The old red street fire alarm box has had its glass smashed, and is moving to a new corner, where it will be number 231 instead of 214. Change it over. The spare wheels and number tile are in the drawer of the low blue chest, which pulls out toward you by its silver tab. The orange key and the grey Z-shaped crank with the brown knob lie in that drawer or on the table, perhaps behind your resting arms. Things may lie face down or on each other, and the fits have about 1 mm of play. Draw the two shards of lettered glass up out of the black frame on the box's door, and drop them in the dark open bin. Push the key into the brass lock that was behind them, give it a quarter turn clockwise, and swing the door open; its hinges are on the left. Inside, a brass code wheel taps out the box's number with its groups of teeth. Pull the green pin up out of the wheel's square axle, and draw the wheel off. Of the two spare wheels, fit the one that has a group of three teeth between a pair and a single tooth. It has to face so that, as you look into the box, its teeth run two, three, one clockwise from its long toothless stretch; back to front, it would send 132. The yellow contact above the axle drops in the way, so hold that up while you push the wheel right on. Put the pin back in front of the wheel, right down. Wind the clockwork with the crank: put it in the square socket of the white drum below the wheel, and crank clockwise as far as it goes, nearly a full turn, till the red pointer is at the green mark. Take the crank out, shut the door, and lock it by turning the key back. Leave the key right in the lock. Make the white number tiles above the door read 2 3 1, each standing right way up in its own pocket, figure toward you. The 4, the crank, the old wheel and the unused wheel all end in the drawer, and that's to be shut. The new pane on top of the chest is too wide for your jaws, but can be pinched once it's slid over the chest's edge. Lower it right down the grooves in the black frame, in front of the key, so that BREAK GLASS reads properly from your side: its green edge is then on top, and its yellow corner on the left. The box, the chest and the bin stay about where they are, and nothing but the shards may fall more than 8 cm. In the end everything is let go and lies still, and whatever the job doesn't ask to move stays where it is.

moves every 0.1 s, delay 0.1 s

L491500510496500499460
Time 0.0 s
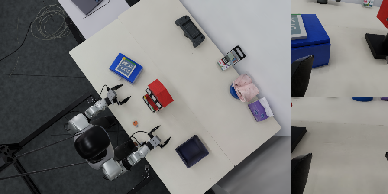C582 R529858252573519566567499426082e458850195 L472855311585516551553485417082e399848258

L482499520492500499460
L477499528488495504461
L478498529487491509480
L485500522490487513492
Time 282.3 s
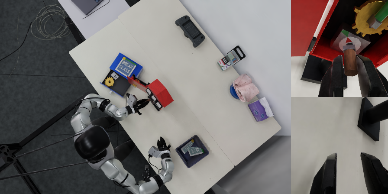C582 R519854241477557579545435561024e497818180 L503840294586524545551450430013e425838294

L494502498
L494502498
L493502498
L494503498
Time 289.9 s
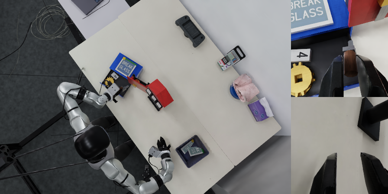C582 R519854242477557579545435561024e497818180 L464848313557563553567501426013e397806304

hold
hold
hold
hold
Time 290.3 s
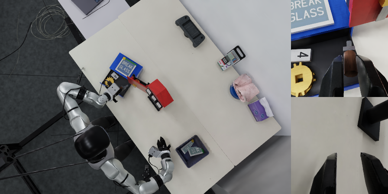C582 R519854242477557579545435561024e497818180 L464848314557563553568501426013e397806304

hold
hold
hold
hold
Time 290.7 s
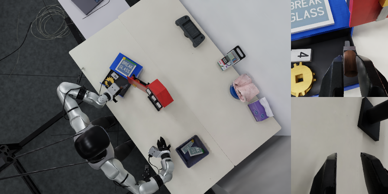C582 R519854242477557579545435561024e497818180 L463848314557563553568501426013e397806304

hold
hold
hold
hold
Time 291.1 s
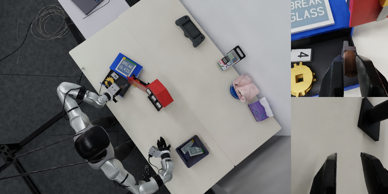C582 R519854242477557579545435561024e497818180 L463848314557563553568501426013e397806304

hold
hold
hold
hold
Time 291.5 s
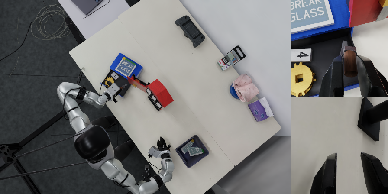C582 R519854242477557579545435561024e497818180 L464848314557563553568501426013e397806304

hold
hold
hold
hold
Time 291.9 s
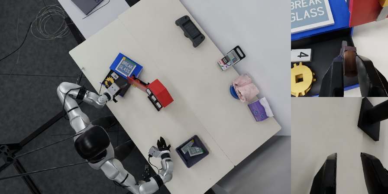C582 R519854242477557579545435561024e497818180 L464848314557563553568501426013e397806304

hold
hold
hold
hold
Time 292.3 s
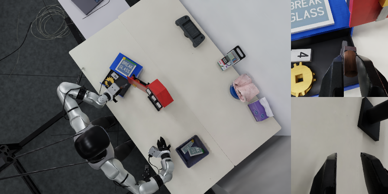C582 R519854242477557579545435561024e497818180 L464848314557563553568501426013e397806304

hold
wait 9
L501502501
L502505503
L502506503
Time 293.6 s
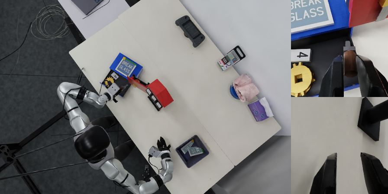C582 R519854242477557579545435561024e497818180 L464848314557563553568500427013e398807304

L502507504
L502507504
L501507503
L501507503
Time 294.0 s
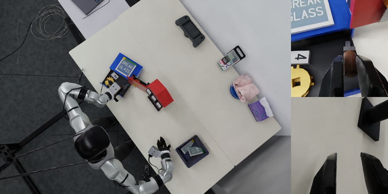C582 R519854242477557579545435561024e497818180 L465851315557563553568500427013e398809304

L502507503
L502506503
L502507504
L502507504
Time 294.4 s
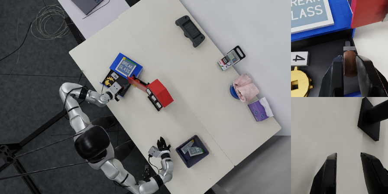C582 R519854242477557579545435561024e497818180 L466853316557563553568500427013e399811304

L502506503
L502506503
L502507503
L502507503
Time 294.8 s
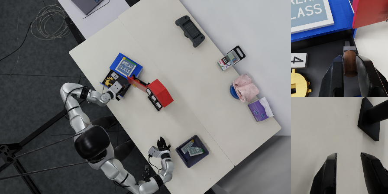C582 R519854242477557579545435561024e497818180 L467855317557563553568500427013e399813304

L501505502e499508498
L500504501e499508498
L499503501
L500500500500500500490
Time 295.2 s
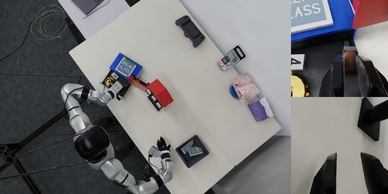C582 R519854242477557579545435561024e497818180 L467856318557562553568500427013e400815304

L500500500
hold
hold
hold
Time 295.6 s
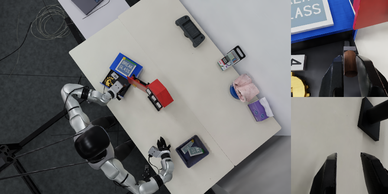C582 R519854242477557579545435561024e497818180 L468856318557562553568500427013e399815303

L497501501
L494502503
L494502504500500501490
L494502503
L493503503
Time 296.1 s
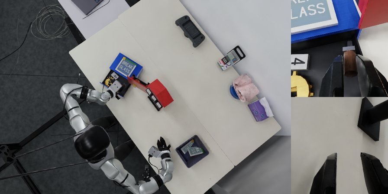C582 R519854242477557579545435561024e497818180 L466856319558562553568499427013e398814303

L493503504500500502490
L494504503
L494505503
L495505502
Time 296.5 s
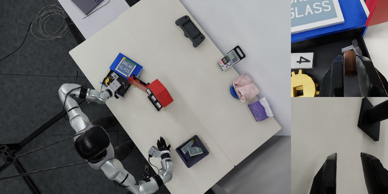C582 R519854242477557579545435561024e497818180 L464857320556563553568500427013e397812303

L496504503
L495503504
L495503503
L496503503
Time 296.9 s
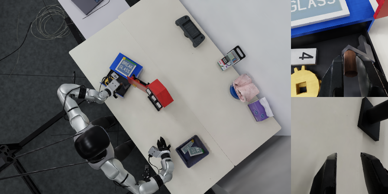C582 R519854242477557579545435561024e497818180 L462859321556564553568500427013e396811302

L496504503
L496504502
L496505502e496505497
L495506501e496505497
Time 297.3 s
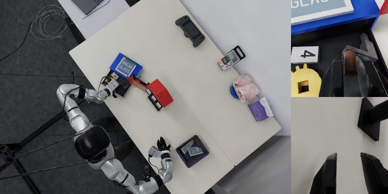C582 R519854242477557579545435561024e497818180 L461860321556564553569500427013e395812302

L497504502
L500500502
hold
hold
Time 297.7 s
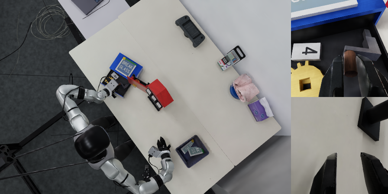C582 R519854242477557579545435561024e497818180 L460861322556564553568500427013e394813301

hold
L499500501501500500514
L499500500501500500514
L500500500500500500510
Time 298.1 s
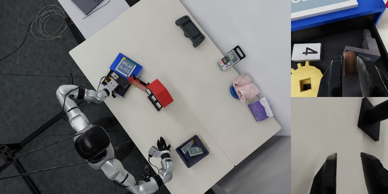C582 R519854242477557579545435561024e497818180 L460861322556563553568501427024e394813301

hold
hold
hold
hold
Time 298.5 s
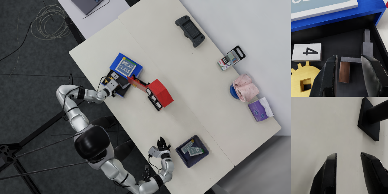C582 R519854242477557579545435561024e497818180 L460861322556563553568501427025e394812301

hold
L497497497
L494494495
L493491492
L494489492
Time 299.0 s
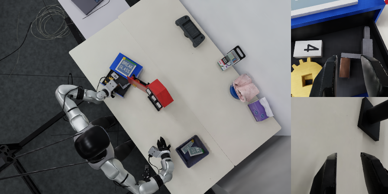C582 R519854242477557579545435561024e497818180 L458860320556564553568501427025e393810301

L494489492
L494490493
L505491503502503493500
L517492514505507486500
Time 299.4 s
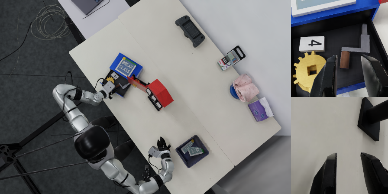C582 R519854242477557579545435561024e497818180 L456857318558563552568500426025e392806300

L524490523507510482500
L523490526508511483500
L522487525508512483500
L520485524507512483500
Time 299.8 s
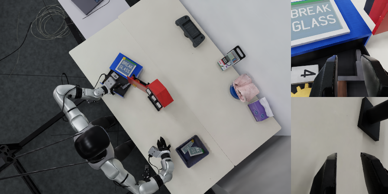C582 R519854242477557579545435561024e497818180 L465854326576544548556491418025e392810300

L518482522507513484500
L517479521506513484500
L515475520506514483500
L514472519505514483500
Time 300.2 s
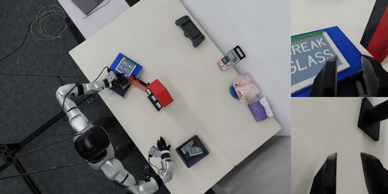C582 R519854242477557579545435561024e497818180 L472847333591524535539485409025e394816300

L513469517506514484500
L512466516506514485500
L512464512507515487500
L512463509508515488500
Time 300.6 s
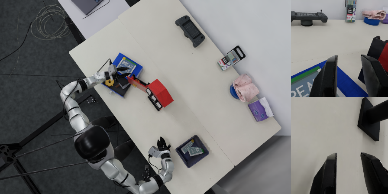C582 R519854242477557579545435561024e497818180 L478835338598503518518486403025e399819302

L513466502508515489500
L513470496508515489500
L510480493507512492500
L506489493505508494500
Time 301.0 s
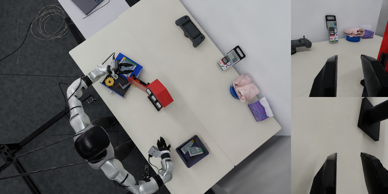C582 R519854242477557579545435561024e497818180 L484824337599488499498494400025e406821304

L504494494503506496500
L504494494502505496500
L504494495502504497500
L504494494502504497500
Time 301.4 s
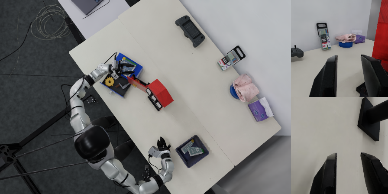C582 R519854242477557579545435561024e497818180 L485823334598484492491496400025e409822304

L505494494502504497500
L503496496502503497500
L501497499
L500498500
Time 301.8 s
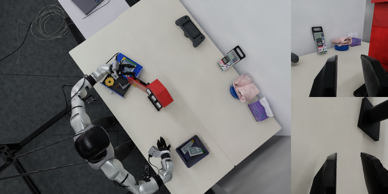C582 R519854242477557579545435561024e497818180 L486822333597481488488498401025e411823305

L501497500
L501497499
L501498499
hold
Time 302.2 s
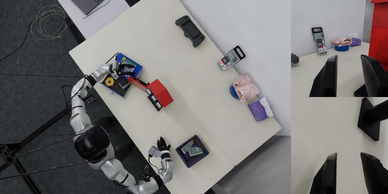C582 R519854242477557579545435561024e497818180 L486822333597481488488499401025e411823305

hold
L500499500500500500474
L500499500500500500474
L500499500500500500488
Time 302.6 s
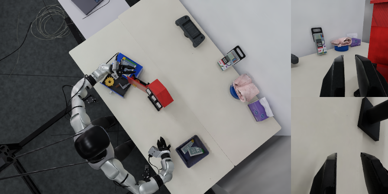C582 R519854242477557579545435561024e497818180 L487821333597481488487499401000e410823304

hold
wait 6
L490499489
L480499478
L484494480
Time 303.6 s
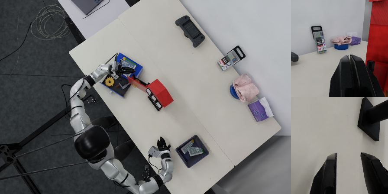C582 R519854242477557579545435561024e497818180 L483824330598484489488498401000e407822304

L490489480500501496500
L490492481500500497500
L487495473
L488494468501500497500
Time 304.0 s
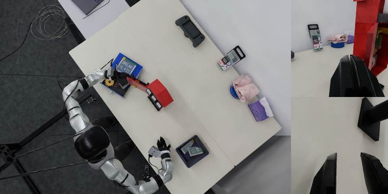C582 R519854242477557579545435561024e497818180 L478823323598483489488497401000e398819301

L491493464501500497500
L494492462502500497500
L498493461502501497500
L501494461502501497500
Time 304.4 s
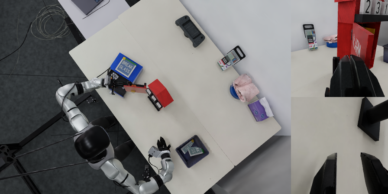C582 R519854242477557579545435561024e497818180 L476822310598482489489497401000e392816299

L504498464
L506503465
L509505468
L512505469e503519496
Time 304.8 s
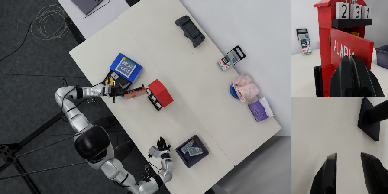C582 R519854242477557579545435561024e497818180 L479820299597480489489499401000e392818298

L515504471e507522496
L517504472
L519505475501500502500
L521506477
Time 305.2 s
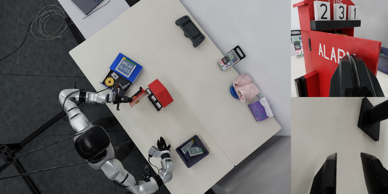C582 R519854242477557579545435561024e497818180 L485820290597479489489499401000e396825298

L523506480500496502500
L524507482500493503500
L526507485500492503500
L527507488501492502500
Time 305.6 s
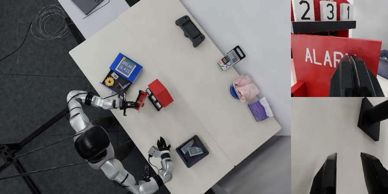C582 R519854242477557579545435561024e497818180 L494820284598479496496499400000e406833297

L528507492501491502500
L528507496501491502500
L526507499501491503500
L524506502501491502500
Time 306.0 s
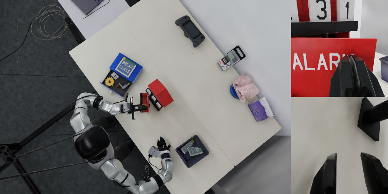C582 R519854242477557579545435561024e497818180 L505820282598480506506499400000e417838295

L515505501501494502500
L512504502501494501500
L512502502501493500500
L510501501500495500500
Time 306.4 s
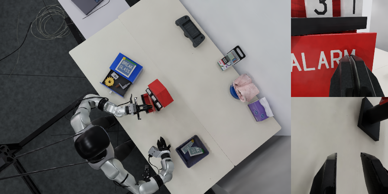C582 R519854242477557579545435561024e497818180 L510821284597481514515500401000e424839293

L508501501501494500500
L507501501501494500500
L507500500501495499500
L507500501501494499500
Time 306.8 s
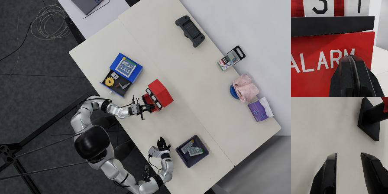C582 R519854242477557579545435561024e497818180 L513822285596482521522500402000e428840291

L507499501500493499500
L505499499500495500500
L503499498501495500500
L503500498501493500500
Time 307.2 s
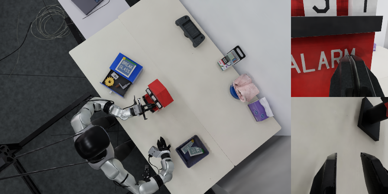C582 R519854242477557579545435561024e497818180 L515822287594482529529501404000e432840290

L503499498501492499500
L503499498501492499500
L501499497501495499500
L501499496
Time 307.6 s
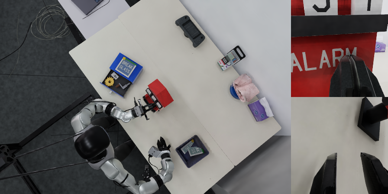C582 R519854242477557579545435561024e497818180 L516822287591482538538501408000e434841288

L500498495
L500498496
L500498496
L501498495
L500498496
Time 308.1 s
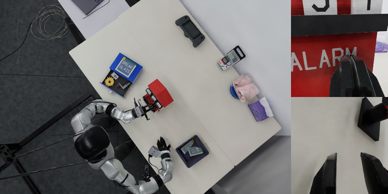C582 R519854242477557579545435561024e497818180 L516822287591482538539501408000e434841287

L500499497
hold
hold
L495499496500500500518
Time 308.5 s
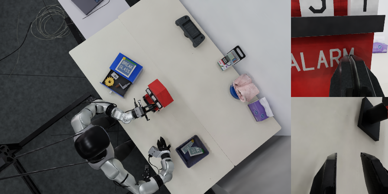C582 R519854242477557579545435561024e497818180 L516822287591481538539502408000e434841287

L490500492500500500518
L488503490507502503512
L489506490515503507500
L490507491520503509500
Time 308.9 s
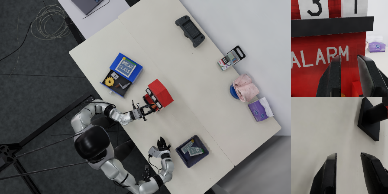C582 R519854242477557579545435561024e497818180 L512822284592481535537510408017e432841288

L490507491521503509500
L490506494521503508500
L490505496521502507500
L491505498522501507500
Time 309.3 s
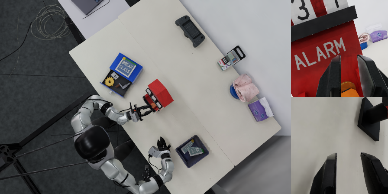C582 R519854242477557579545435561024e497818180 L508824282595483527531537413017e429838293

L492505500522500507500
L492507502522499507500
L492508502521498507500
L493511503521498508500
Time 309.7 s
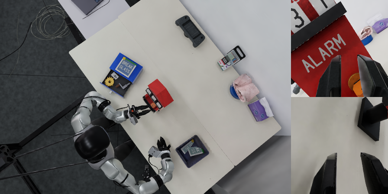C582 R519854242477557579545435561024e497818180 L506826282596484522527561426017e427834298

L494513503522497509500
L494516504522497509500
L494518504521497510500
L495519505521496510500
